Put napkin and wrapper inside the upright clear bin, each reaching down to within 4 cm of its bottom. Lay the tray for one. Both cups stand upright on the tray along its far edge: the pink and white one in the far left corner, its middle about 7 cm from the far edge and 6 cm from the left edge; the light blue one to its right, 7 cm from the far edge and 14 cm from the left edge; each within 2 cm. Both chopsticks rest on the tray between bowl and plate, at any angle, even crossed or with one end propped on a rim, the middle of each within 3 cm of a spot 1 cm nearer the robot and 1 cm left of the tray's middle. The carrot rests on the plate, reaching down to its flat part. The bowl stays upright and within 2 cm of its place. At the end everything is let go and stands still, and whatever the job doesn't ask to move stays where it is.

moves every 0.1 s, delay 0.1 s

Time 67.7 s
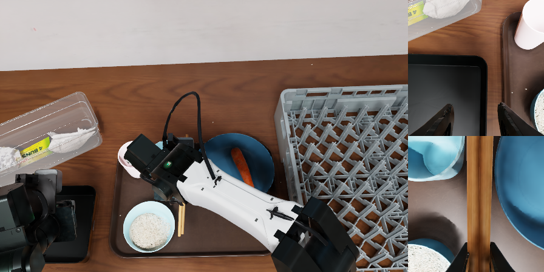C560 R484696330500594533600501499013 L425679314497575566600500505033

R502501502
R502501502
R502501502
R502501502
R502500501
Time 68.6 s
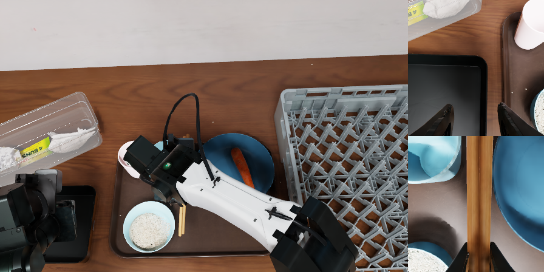C560 R484696330501594534600500498013 L425679314497575566600500505033

R503524499499500498500
R504533497498500497500
R504534497498500497500
R502531498
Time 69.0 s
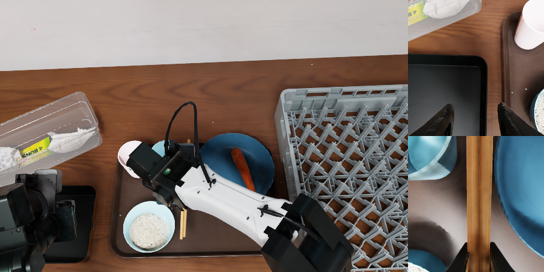C560 R484704330502594533600498498013 L425679314497575566600500505033

R500528499
R500528499
R500529498
R501524498
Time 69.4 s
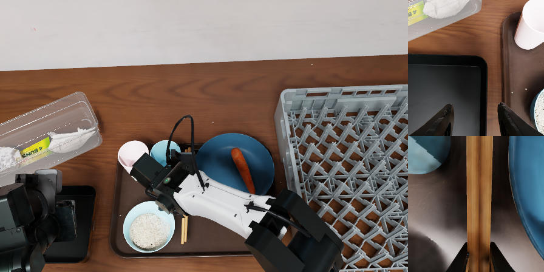C560 R484714330502594533600498498013 L425679314497575566600500505033

R501520498
R500510500500500500517
R500504500500500500517
R501504498499500499509
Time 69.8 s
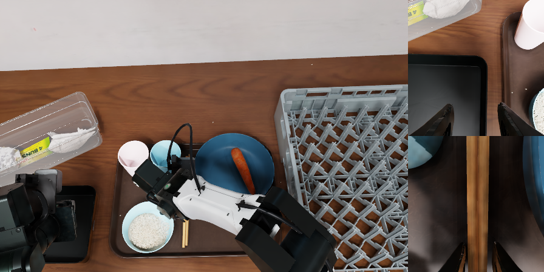C560 R484719330503594534600498498024 L425679314497575566600500505033

R501505497
R500505497
R500505497
R498488499
R496471501499500501500
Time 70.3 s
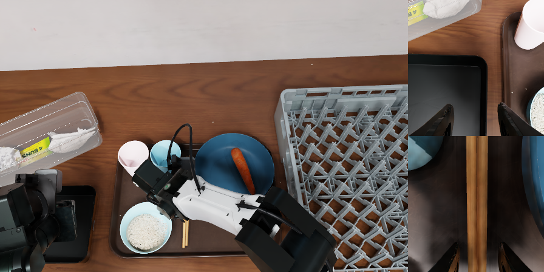C560 R484719330504594534600497498029 L425679314497575566600500505033

R492449506
R485429513503500506500
R498422508503498508500
R514424501503497509500
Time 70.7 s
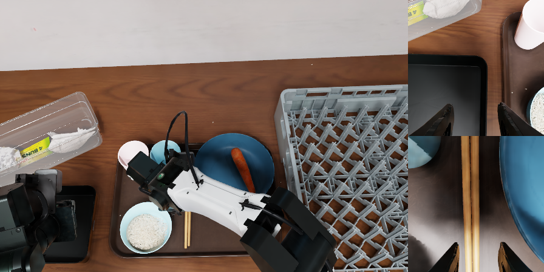C560 R485710329509595530600491498029 L425679314497575566600500505033

R526438493501495509500
R533454492500495507500
R540472486497495504500
R528484488497495502500
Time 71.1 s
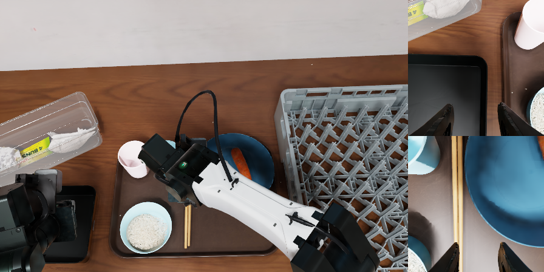C560 R493693328503595532600497500029 L425679314497575566600500505033

R528483487497495503500
R531481486497494503500
R538477483497494504500
R527479489499495504500
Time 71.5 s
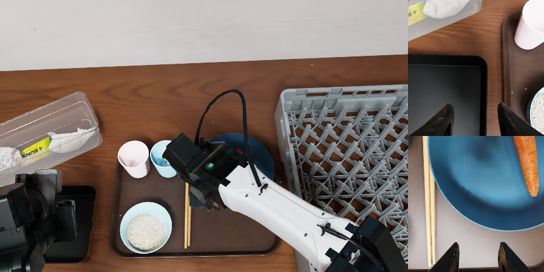C560 R504691324503596527600496503029 L425679314497575566600500505033

R526480488499494504500
R530483485497494503500
R538481482497494503500
R526482487499495504500
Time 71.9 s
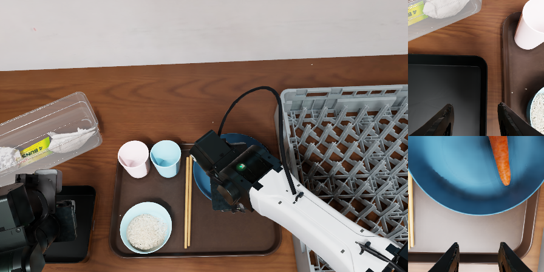C560 R515687320502597525600496506029 L425679314497575566600500505033

R525483487499494504500
R525486486498494503500
R528486485497494503500
R524485487499494504500
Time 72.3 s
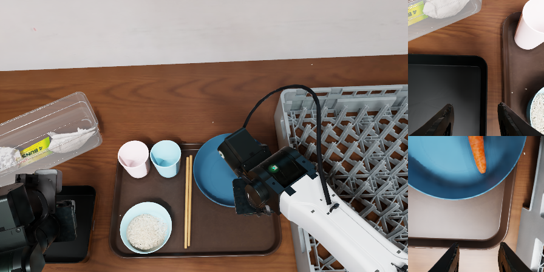C560 R524683316502598522600496508029 L425679314497575566600500505033

R515488490499495504500
R512490491499495503500
R511491491499495503500
R511491492500496503500
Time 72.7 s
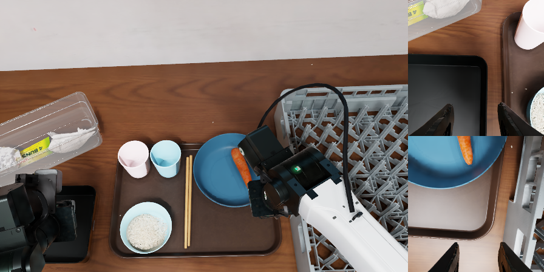C560 R530681314501598520599497511029 L425679314497575566600500505033

R510490492500497504500
R509491492500497503500
R508492492500497503500
R508492492500497503500
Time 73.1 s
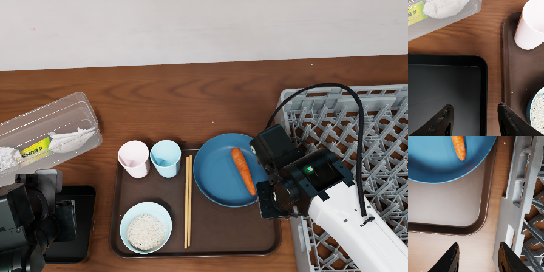C560 R534680313500598520599497512029 L425679314497575566600500505033

R508492492500497503500
R505493494500498504500
R502494495500498504500
R501494495500498504500
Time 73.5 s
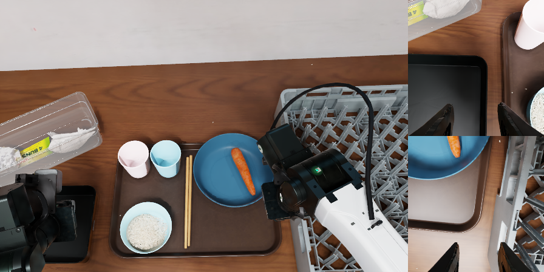C560 R536679313501598519599497513029 L425679314497575566600500505033

R500494495500498503500
R500494495500499503500
R500494496501499503500
R500494496501499503500
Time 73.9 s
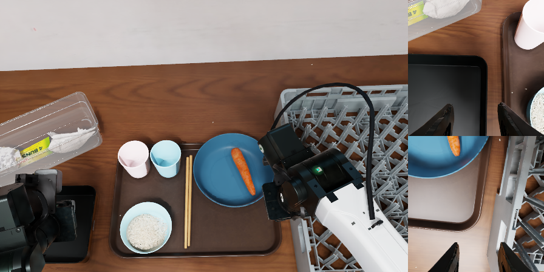C560 R536679312501598519599497514029 L425679314497575566600500505033

R500494496501499504500
R499494496501499504500
R499494496501499504500
R500494496501499503500
R500494496501499503500
R500494496501499503500
R499494496501499504500
R499494496501499504500
R500495496500499503500
R501497497
R501497498
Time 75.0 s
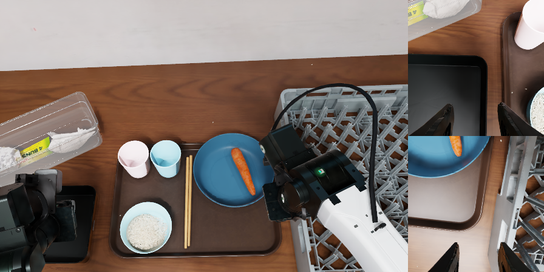C560 R536679312499598519599498514029 L425679314497575566600500505033

R500497498
R500497498
R500497498
R500497498
R500497498
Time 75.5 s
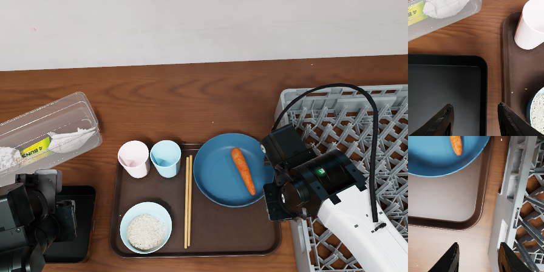C560 R536679312499598519599498514029 L425679314497575566600500505033

done
